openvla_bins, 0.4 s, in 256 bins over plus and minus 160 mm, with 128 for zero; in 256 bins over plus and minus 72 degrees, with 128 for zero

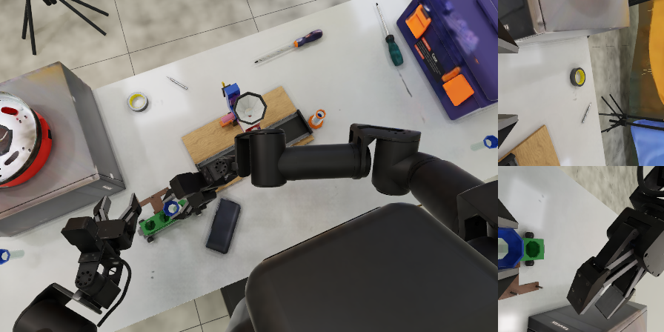R -198 108 738, -75 52 41, -50 -85 17, 40. L -313 84 694, -8 -72 69, 99 -10 2, 60. Camera 893, 0 -19 -98

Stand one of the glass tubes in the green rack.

128 129 132 128 128 128 0 128 128 128 128 128 128 144
